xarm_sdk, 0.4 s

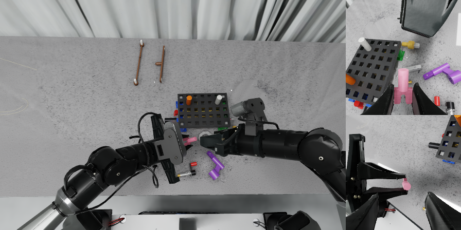R 210 -42 219, 26 73 -63, 39 -67 -62, 48. L 213 20 167, 39 -74 -55, -92 -30 -24, 19. Camera 61 52 740, 37 0 -93, 2 -100 0
right.set_servo_cartesian([210.3, -41.7, 219.2, -135.1, -27.8, 5.4])
right.set_gripper_position(411)
left.set_servo_cartesian([213.4, 19.7, 166.7, -156.3, -53.0, -91.1])
left.set_gripper_position(163)

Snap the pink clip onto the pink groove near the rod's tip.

right.set_servo_cartesian([210.2, -41.7, 219.1, -135.0, -27.8, 5.3])
right.set_gripper_position(402)
left.set_servo_cartesian([216.6, 8.1, 183.4, -154.3, -57.4, -92.3])
left.set_gripper_position(0)
